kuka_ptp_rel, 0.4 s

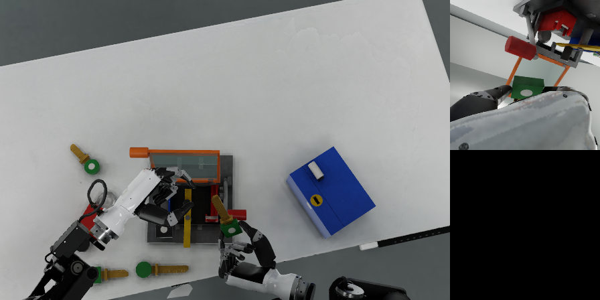R joints 3 -27 22 108 86 8 0, 297 -30 142, 98 13 -16, -18 92 -35, 35, tips -18 113 202, -19 173 220, -32 110 174, -53 115 167, -72 125 156. L joints -30 33 -33 -86 63 -3 -23, 357 33 268, -32 -95 -1, 93 -32 18, 25, tips 30 115 189, 33 176 200, 39 126 148, 60 131 142, 81 134 135. Camera 170 16 1276, 25 -6 -97, -24 -97 0

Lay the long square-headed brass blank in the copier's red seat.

R: PTP_REL {A1 5.12, A2 6.16, A3 7.42, A4 6.58, A5 32.09, A6 -2.39, A7 20.75}
R: GRIP(0.0)
L: PTP_REL {A1 -0.02, A2 0.00, A3 0.00, A4 0.00, A5 0.00, A6 -0.06, A7 -0.02}
L: GRIP(30.8)
